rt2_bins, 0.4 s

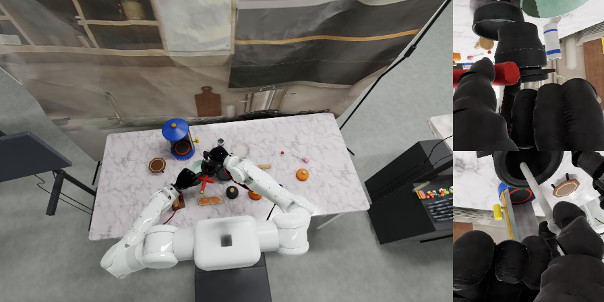R 438 71 255, -14 75 -64, -98 -17 1, 13, tips 9 -149 194, -4 -159 183, -12 -132 120, 20 -127 119, 24 -145 107. L 386 116 154, 4 -76 -65, 86 -31 41, 20, tips -10 141 207, -5 165 191, -15 134 118, 3 130 109, 11 131 104. Camera -125 -11 1367, 48 -2 -88, -9 -100 -3

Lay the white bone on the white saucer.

0 126 128 148 128 127 128 255 128 128 128 128 128 128 128 128 128 128 128 128 128 128 128 128 128 128 128 128 128 255 128 128 128 128 128 128 128 128 128 128 128 128 128 128 128
